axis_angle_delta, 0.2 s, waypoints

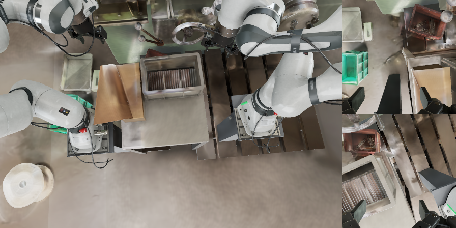R 197 -214 320, -1 0 -100, -39 -92 1, 88. L 327 326 280, -1 -1 -100, -13 -99 1, 89. Camera -236 16 1126, 23 -1 -97, -9 -100 -1

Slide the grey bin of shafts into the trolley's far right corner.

right position: 0.1 -0.1 0.1; rotation: 0.20 -0.61 -0.76 0.4; gripper: 8.9
left position: -0.1 0.0 0.1; rotation: 0.76 -0.65 -0.10 0.3
